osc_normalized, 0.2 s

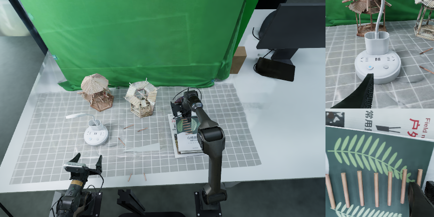R 448 -211 58, 8 2 -100, 98 19 8, 10. L 176 277 140, 95 -10 -28, -11 -99 -1, 100. Camera -111 -49 1025, 54 -3 -84, -2 -100 2

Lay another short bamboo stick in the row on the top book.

[-0.033, 0.120, 0.108, 0.025, -0.025, -0.096, 0.82, 0.000, 0.000, 0.000, 0.000, 0.000, 0.000, -1.00]
